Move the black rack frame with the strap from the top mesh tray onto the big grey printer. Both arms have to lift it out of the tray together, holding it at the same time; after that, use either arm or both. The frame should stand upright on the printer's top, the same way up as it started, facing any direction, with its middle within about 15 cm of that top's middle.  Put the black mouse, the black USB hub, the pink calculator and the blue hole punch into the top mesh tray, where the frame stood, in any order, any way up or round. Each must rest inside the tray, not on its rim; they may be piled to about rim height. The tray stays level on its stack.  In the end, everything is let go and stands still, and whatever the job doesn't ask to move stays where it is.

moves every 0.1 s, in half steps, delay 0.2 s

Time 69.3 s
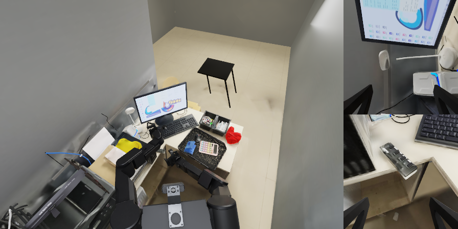C549 R480816415440555558571502571079e570768341 L448764449447518583517598489081e422731355

R484522525491498489500 L498486504
R501518508494502495500 L498492502
R510518497 L496494502
R512518497 L494496501
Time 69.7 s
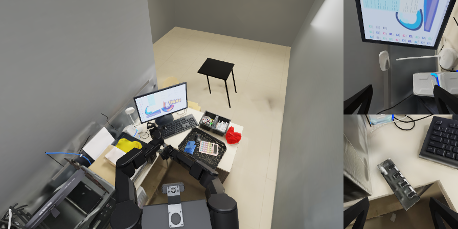C549 R473816422441560555568500573079e559762350 L448764449448518583517598489081e422731354

R511516495 L496496502
R509516495 L496496502
R508514497 L498496502
R508510497 L498496500
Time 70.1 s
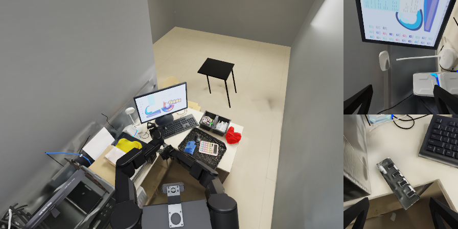C549 R473817422442560555569500573079e559762350 L448764449448518583517598489081e422731354

R506508497
R502504496
R500504496
R498504496
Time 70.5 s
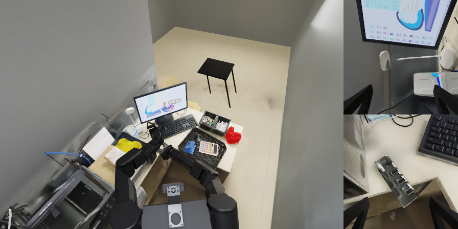C549 R474818422443561555569500572079e559762350 L448764449448518583517598489081e421731354

R500504496
R500502498
hold
hold
hold
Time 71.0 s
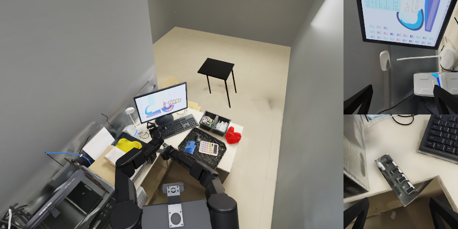C549 R474818422443561555569501572079e558762350 L448763449448518583517598489081e421731354

R491512511502492498500
R482528522502486498500
R487536537501492494500
R480524542502494496500
R485520531
R500524524501502494500
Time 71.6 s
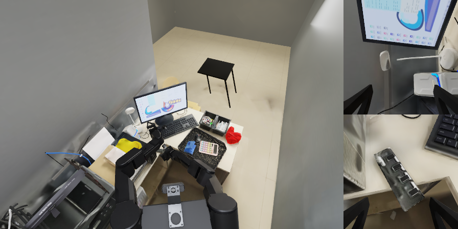C549 R471825424437560549562501579079e551759353 L448763449448518583517598489081e421731354

R501512510500502496493
R498498504502502496493
R484486499504498498490
R475486492504496502494
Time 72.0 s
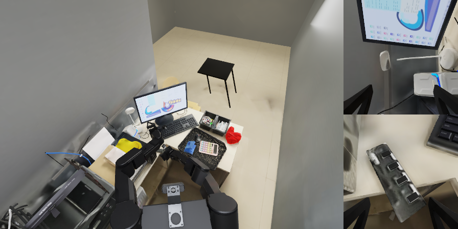C549 R472830426440562550564500577072e545757355 L448763449448518583517598489081e421731354

R479492488502498500491
R481496484500498500494
R479494484502496502492
R485492491502498502495
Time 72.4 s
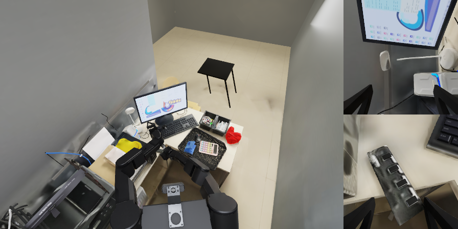C549 R470829424440562550563500577060e545757354 L448763449448518583517598489081e421731354

R489494493502498500494
R489494493
R491496493
R492496495
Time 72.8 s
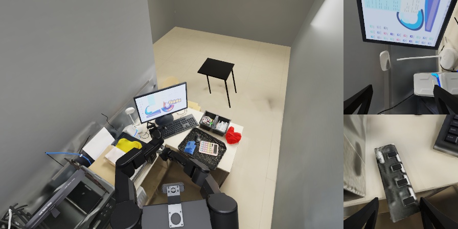C549 R468829423439562550563500577052e545758354 L448763449448518583517598489081e421731354

R496496498
R496496500
R496496500
R494496497
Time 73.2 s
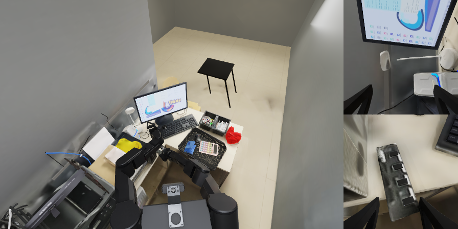C549 R468829423439562550563500578052e545759353 L448763449448518583517598489081e421731354

R494496499
hold
hold
hold
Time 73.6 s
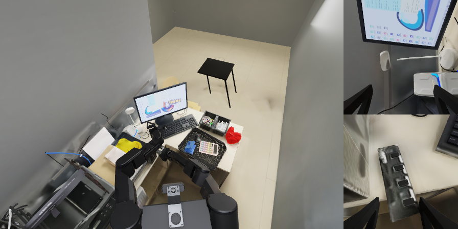C549 R467828423439561550563499578052e545759353 L448763449448518583517598489081e421731354

R498500504500502500506
R497500508500502502506
R491498511
R484500519500506502500
R480494522502506502500
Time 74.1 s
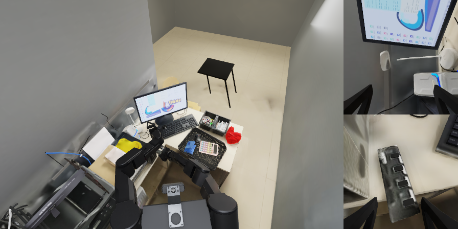C549 R467829422438561550563500578057e544758353 L448763449448518583517598489081e421731354

R482490524
R486488519
R493490513
R501490512
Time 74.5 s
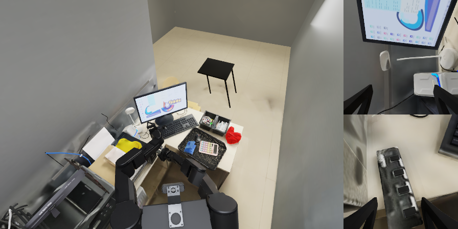C549 R464830424439560551564500577057e539757354 L448763449448518583517598489081e421731354

R499490512
R499488512502502500489
R499488512502502500489
R497488510502500502494
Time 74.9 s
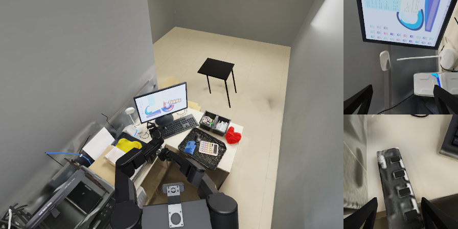C549 R464830424439561551564500577052e537756354 L448763449448518583517598489081e421731354

R495492508
R500498504
hold
R502500500500500500460
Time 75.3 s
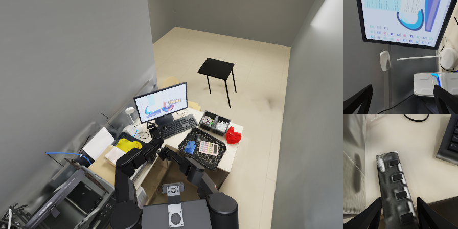C549 R464829426439560552564499577046e537755355 L448763449448518583517598489081e421731354

R500500498500500500460
R502500500500500500463
R502502498498500500463
R502502498498500500463
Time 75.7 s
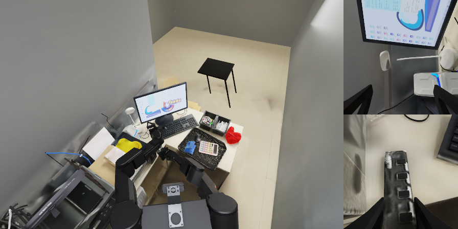C549 R464829426439560552564499577038e537755355 L448763449448518583517598489081e421731354

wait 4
R506488499
R510474497
R516450496
R513438487
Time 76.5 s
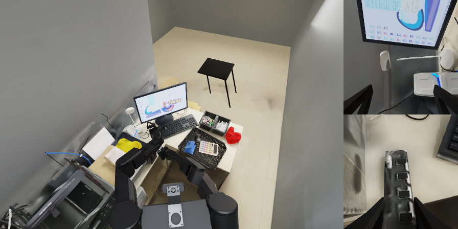C549 R465826426441562551565499576038e541756355 L448763449448518583517598489081e421731354

R495450486503496508490
R481470490505496509490
R481492488
R485498489
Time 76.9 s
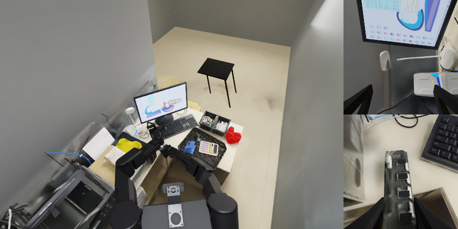C549 R470819426441561552565499576038e551758354 L448763449448518583517598489081e421731354

R485500489
R487500491
R489500493
R489498493
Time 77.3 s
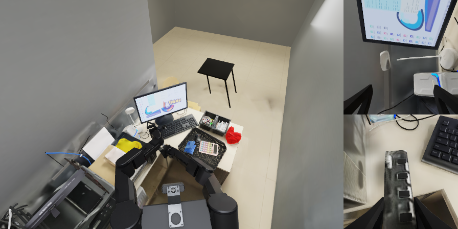C549 R469819426440561552565499576038e551758354 L448763449448518583517598489081e421731354

R492496497
R496498498
hold
hold
